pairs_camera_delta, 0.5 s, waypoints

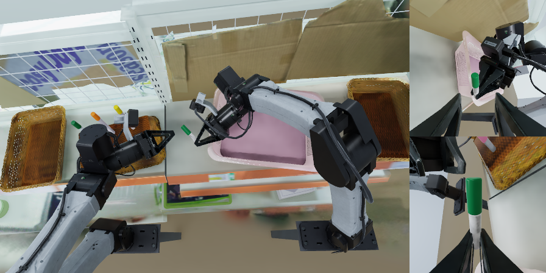R -16 13 689, -73 62 28, 8 -34 94, 11. L -104 -2 650, 80 -40 45, 43 -14 -89, 43. Camera 760, -7 -38 -92

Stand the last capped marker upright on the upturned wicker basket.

R: position x=-13 y=-3 z=-10 rotation rx=-1.5 ry=-2.7 rz=+0.6 grip=-11 | L: position x=+0 y=+0 z=+0 rotation rx=+0.1 ry=+0.0 rz=+0.0 grip=+1
